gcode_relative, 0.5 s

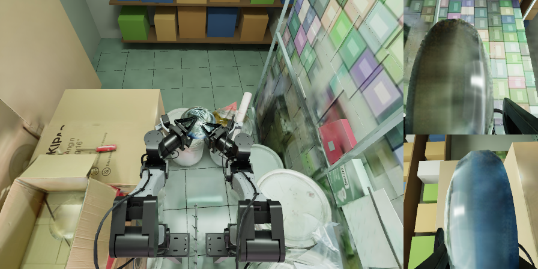R 364 -18 371, 70 71 -2, -2 0 -100, 37. L 373 16 374, 71 -71 -1, 2 0 100, 64. Camera -94 1 1041, 54 -2 -84, -1 -100 2

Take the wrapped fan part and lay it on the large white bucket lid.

T1 G91 G1 X8.5 Y-23.3 Z-10.8 A-1.7 B1.5 C-3.5 S26.8
T2 G91 G1 X-30.6 Y54.2 Z4.1 A0.4 B1.6 C2.3 S65.1
